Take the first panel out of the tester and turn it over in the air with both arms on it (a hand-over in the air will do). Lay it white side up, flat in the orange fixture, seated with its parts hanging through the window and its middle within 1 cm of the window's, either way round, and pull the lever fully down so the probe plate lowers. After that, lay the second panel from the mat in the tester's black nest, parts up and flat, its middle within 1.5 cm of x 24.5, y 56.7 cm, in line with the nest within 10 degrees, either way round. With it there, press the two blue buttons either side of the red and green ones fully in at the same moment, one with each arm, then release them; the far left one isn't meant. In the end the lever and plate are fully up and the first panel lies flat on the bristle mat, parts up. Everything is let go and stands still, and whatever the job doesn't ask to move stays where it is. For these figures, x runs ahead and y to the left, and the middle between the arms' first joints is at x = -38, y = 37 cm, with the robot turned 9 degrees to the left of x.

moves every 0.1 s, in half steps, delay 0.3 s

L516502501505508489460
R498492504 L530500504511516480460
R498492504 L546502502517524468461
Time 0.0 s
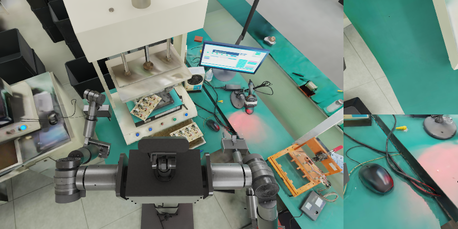C561 R606813393503541591600498498080e614783243 L392807413500600501600500504080e386784354

R500494503 L558504503521532461478
R500496503 L562504501522532458491e491526455
L562504501522532458500e491524455
L556502500526530460500
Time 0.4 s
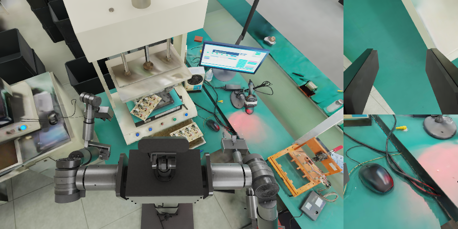C561 R606813393503541591600498498080e614783243 L400807413519598508597483486030e387787350

L559500500527528459500
L558494499533520460500
L558486499538514461500
L555482498544506462500
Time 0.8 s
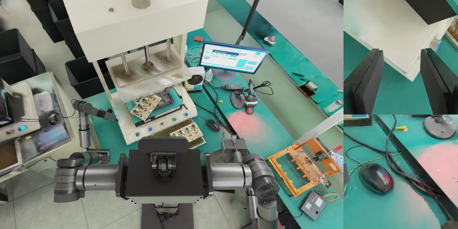C561 R606813393503541591600498498080e614783243 L415807413551585516581460456025e387792340

L550478499544500462500
L548476495545496463500e574526411
L545474495545492463500e576520410
L538480495535492470500
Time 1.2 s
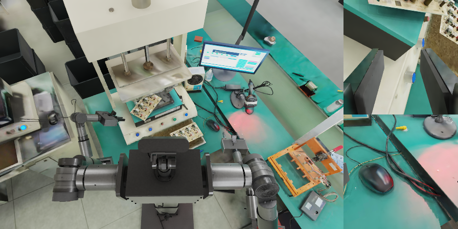C561 R606813393503541591600498498080e614783243 L427803413574559532562457435025e394799325

L527488496524494478500
L514492500511496488500
L503496500e495502489
L497498502e487502495
